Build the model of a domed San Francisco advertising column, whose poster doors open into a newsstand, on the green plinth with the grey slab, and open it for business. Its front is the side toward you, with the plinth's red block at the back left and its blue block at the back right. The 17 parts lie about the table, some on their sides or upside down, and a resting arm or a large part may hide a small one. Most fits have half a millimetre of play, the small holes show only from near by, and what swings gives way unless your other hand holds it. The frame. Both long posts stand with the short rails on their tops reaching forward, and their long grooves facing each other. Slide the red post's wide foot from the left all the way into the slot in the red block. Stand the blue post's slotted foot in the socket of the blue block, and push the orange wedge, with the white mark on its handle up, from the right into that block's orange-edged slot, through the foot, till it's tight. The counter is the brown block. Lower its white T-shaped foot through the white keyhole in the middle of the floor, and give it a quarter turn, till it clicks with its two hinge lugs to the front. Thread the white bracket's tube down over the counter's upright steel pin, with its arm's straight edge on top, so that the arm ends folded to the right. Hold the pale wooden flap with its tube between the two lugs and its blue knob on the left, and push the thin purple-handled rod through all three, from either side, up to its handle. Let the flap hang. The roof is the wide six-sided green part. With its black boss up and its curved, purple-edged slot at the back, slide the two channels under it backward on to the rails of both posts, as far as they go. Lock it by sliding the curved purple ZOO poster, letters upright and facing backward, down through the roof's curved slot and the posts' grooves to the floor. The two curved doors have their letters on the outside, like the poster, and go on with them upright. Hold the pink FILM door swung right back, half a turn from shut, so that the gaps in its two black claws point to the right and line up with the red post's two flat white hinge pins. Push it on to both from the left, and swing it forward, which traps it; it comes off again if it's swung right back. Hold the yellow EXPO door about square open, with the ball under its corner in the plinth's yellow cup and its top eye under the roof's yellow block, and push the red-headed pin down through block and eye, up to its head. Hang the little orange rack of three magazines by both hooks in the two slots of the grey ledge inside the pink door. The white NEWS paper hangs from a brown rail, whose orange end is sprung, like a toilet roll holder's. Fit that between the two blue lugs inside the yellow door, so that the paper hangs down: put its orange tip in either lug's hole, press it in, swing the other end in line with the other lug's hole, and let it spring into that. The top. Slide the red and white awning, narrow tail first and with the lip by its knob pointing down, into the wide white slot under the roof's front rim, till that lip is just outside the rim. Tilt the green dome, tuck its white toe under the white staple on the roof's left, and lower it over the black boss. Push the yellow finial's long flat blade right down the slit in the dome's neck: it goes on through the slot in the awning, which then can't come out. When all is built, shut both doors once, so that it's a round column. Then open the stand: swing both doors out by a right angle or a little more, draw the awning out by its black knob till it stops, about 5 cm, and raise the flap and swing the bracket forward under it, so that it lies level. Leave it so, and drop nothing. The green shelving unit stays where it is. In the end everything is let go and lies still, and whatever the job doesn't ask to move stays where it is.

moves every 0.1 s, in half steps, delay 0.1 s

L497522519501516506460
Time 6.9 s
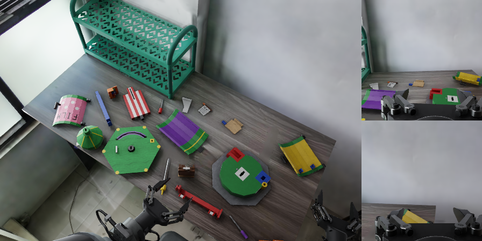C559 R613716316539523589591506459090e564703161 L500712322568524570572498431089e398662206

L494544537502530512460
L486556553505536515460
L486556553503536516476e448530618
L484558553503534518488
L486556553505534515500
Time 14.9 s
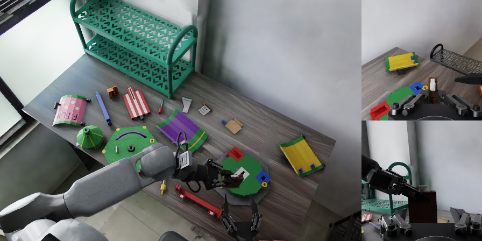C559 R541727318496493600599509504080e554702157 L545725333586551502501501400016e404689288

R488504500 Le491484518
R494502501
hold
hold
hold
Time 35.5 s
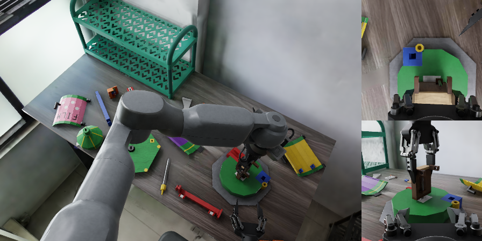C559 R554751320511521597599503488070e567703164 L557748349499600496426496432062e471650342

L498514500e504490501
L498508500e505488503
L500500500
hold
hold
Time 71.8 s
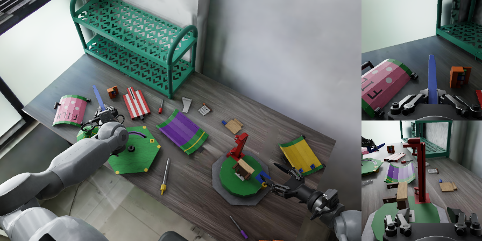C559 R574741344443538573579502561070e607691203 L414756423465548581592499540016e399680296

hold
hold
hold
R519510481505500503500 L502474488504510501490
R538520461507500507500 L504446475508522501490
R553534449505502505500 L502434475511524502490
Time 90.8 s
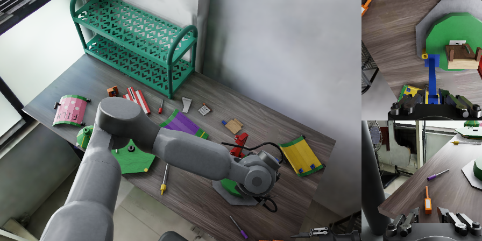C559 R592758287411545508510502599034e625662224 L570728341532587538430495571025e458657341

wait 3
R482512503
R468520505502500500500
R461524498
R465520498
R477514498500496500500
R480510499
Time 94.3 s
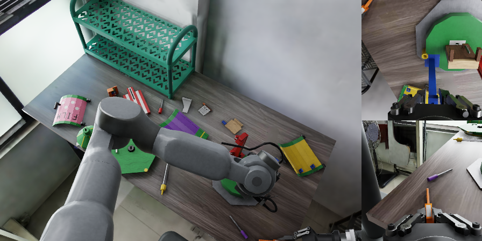C559 R581766288412546508510501600013e623665223 L570728341532587538430495571025e457657341

R504440510500508500490 L478514491483484493480
R510434511502508498490 L476516490483484493487
R519468531502518500490 L471522482479482493490
R525496555502530502490 L461528482474478492490
R526510563500538500490e498518472 L452536479470476493490
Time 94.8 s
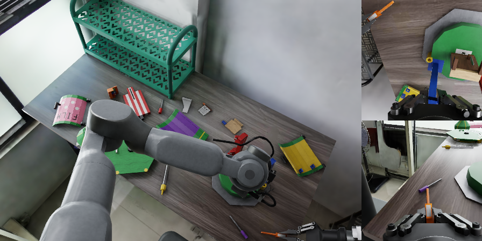C559 R582757295413546521524501597013e627660216 L567729339536589529420513559017e450659339

R526510561500538500490e497520468 L446544478469476495490
R524508559502536502490 L444550479469476497490
R524510559500536502490 L438556480467474499490
R522508561500538502490 L454536491473474494500
R522506561500536502490 L473516494474476490500
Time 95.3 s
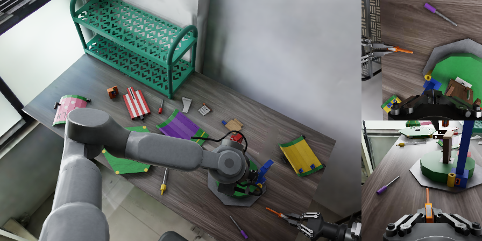C559 R587760310424546546552501585013e627663212 L557736335537592514412530536003e438662336

R522506559500536502490 L473520494472476490500
R500500500500500500490 L500500500500500500500
R500500500500500500490 L500500500500500500500
R518502521500510498490 L506496489493498495500
R504496512 L490506504
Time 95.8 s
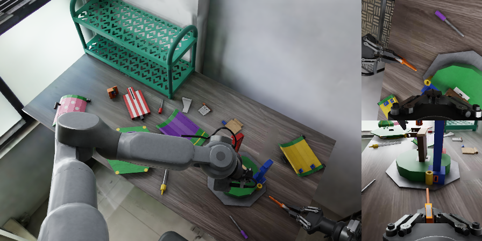C559 R590762317432546557565501576013e626664210 L554738333541591507411538524002e432663334

hold
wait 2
R490498516502516502490 L485506492487488496500
R478500530503530504490 L469510485476478492500
R463500524501522504490 L457516485472474490500
R464500526498510502490 L461514482472476490500
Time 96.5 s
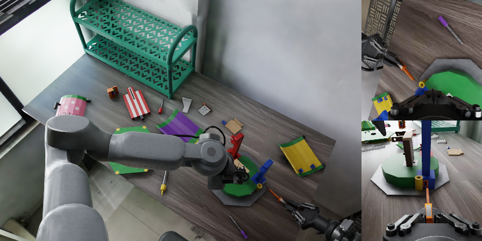C559 R586762323441545567576502565013e626665208 L549739331545589499411545506002e425663331

R481496519 L461512486472476490500
R489496510 L462510490472474490500
R501498504 L465512496472474490500
R503498504 L469510499472476490500
R503498504 L473508508472476490500
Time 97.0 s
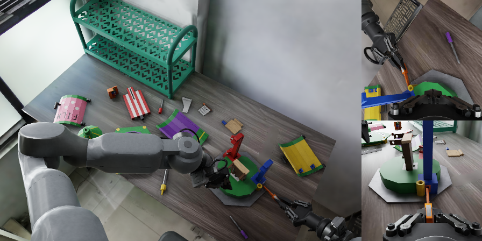C559 R583762325442545568576502564013e626666208 L541741328555582488418551474002e412662325

R503498504 L476508516472474490500
L477508522472474492500
L479506524472474492500
L484504529472474490500
L485504531472474490500
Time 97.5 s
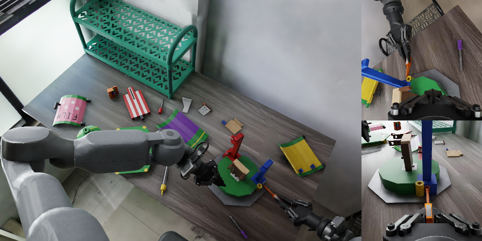C559 R583762325442545568577502564013e626666208 L538741332565573481431548446002e406660321

L485508535472474490500
L486508537472474490500e489512484
L487516543472474492500e495518485
L489518546472474490500
L497526555472476490500
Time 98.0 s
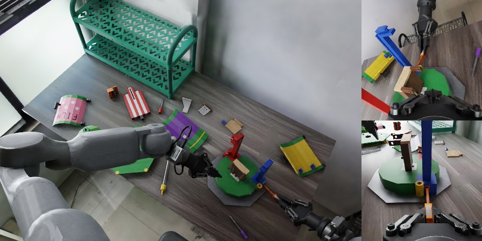C559 R583762325442545568577502564013e626666208 L535742341576561480450536421002e404662318

L496534565472474492500
L501538569474476492500
L501542567479480493500
L502540561483482495500
L502538562483482495500
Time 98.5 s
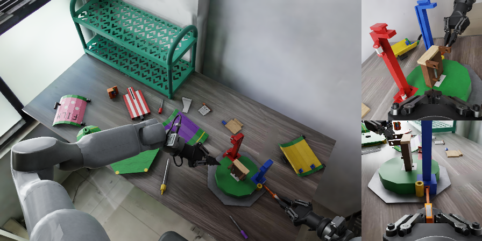C559 R583762325442545568577502564013e626666208 L536751357585550484471518406002e411671318

L503538566481482493500
L502534564481482493500
L504532560485484494500
L506528552487486496500
L509524543489488496500e542532497
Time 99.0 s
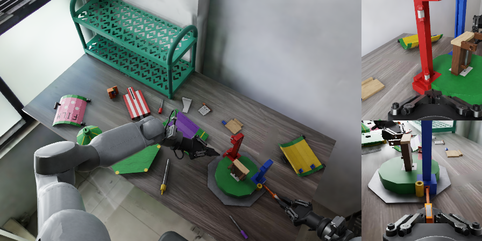C559 R583762325442545568577502564013e626666208 L538759370590543488485504401002e420678318

L506518536491490497500e536526496
L504516526494492499500
L506514511
L513508506
L517504503
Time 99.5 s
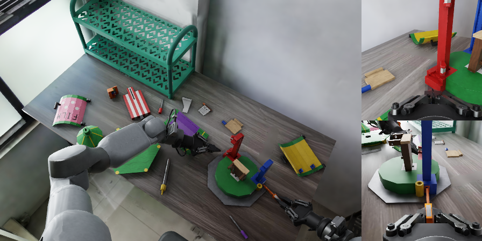C559 R583762325442545568577502564013e626666208 L540763375591541491490500400002e427683318

L516506501
L514506500
L514506500
L511502502
L506500501
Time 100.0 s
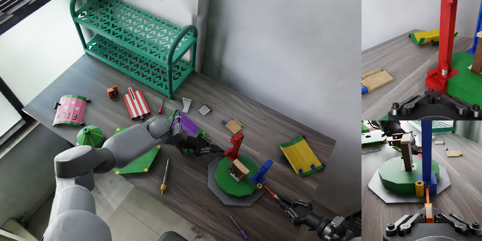C559 R583762325442545568577502564013e626666208 L543764375591541491490500400002e430684319

hold
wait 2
R498502500 L504498499500502498500
R496502503502498502490 L508496499
L508496501
R498504498 L508496501
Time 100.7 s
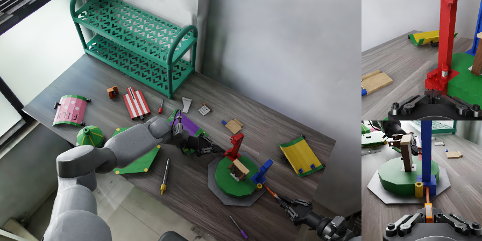C559 R583761326442544568576502565013e626666209 L544764375591540490489500401002e431684319

R497502496 L506498499
L504498499
hold
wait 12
R500500500498500498490
hold
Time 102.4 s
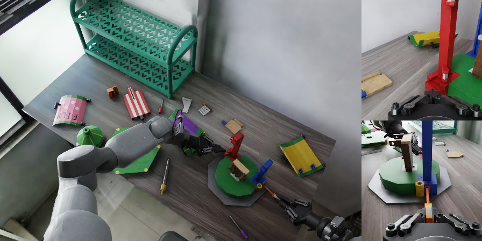C559 R583762326441544568576502565013e625666209 L545764375591540490489500401002e431684319

hold
hold
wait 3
R497500505
R493500509
R490500512
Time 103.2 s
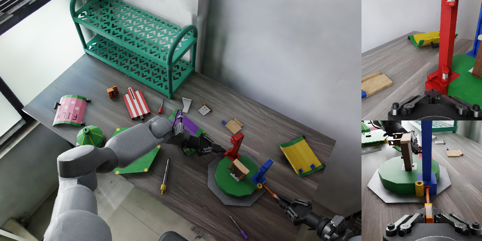C559 R583762326442545568576502565013e626666209 L545764375591540490489500401002e431684319

R488500512
R488498514
R490498512
R490496514
R488496514
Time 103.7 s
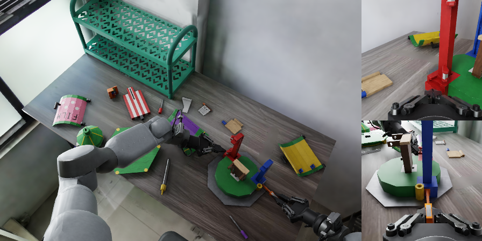C559 R581762328442545567576502565013e625667211 L545764375591540490489500401002e431684319

R488496514
R488496514
R488496514
R488496514
R488496514
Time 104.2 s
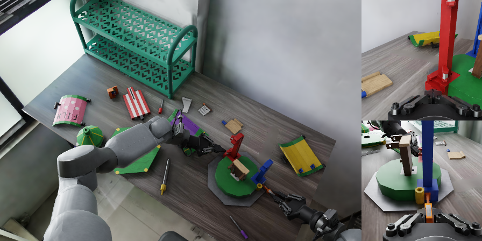C559 R579762330442545567576502565013e625667212 L545764375591540490489500401002e431684319

R488496516
R490496514
R493496509
R497496507
R497496505
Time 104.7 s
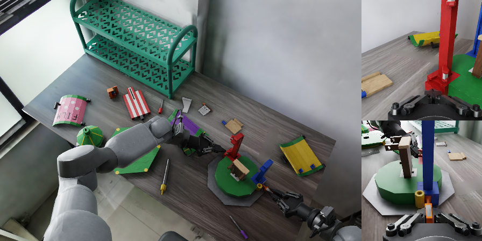C559 R577762332442545567576502565013e624668214 L545764375591540490489500401002e431684319

R497496505
R497496505
R497496505
R497496505
R497496505
R499496504
R498496502
R500496502
R500496502
R500496502
R500496502
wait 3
R495498507 L504500497
R492498511 L505500493
R488496514 L507500491
R488494514 L506502487
R488492516 L508502485
R485490519 L509502482
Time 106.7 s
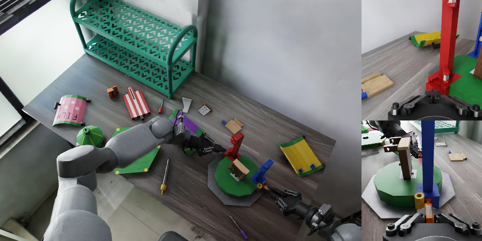C559 R576762334442546567576502565013e624668215 L545763375591540492491500400001e431684319

R483490519 L506502485
R481490519 L504502485498506498505
R486492512 L502502488498506498505
R491494506 L505502491498504498505
R494496501 L503502493498502498505
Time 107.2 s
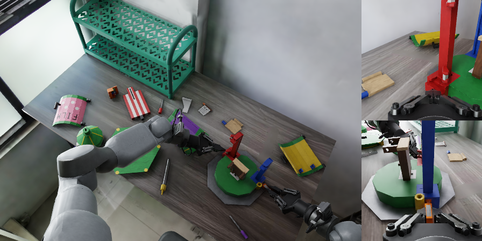C559 R576762335442546567576502564013e624668216 L544764376591540491490500401000e431684319

R497498496 L501502496500502500505
R501500494 L501502494500502500505
R505502491 L501500494500502500505
R503502493 L501500496500502500505
R503502495 L502500498500500500505
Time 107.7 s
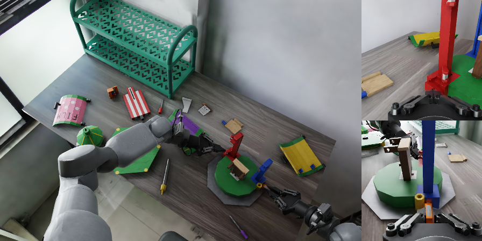C559 R576762334441545567576502565013e623668215 L545764375591540490489499401000e432684319

R503502495 L500502498500500500505
R503502495 L500502498500500500505
R504502497 L498502498500500500505
L498502498500500500505
L498502498500500500505
L498502498500500500505
L498502498500500500505
L498502498500500500505
L498502498500500500505
L500502500500500500505
L500500500500500500505
L500500500500500500505
R502502500500500500514 L500500500500500500505
R500500500500500500513 L500500500500500500505
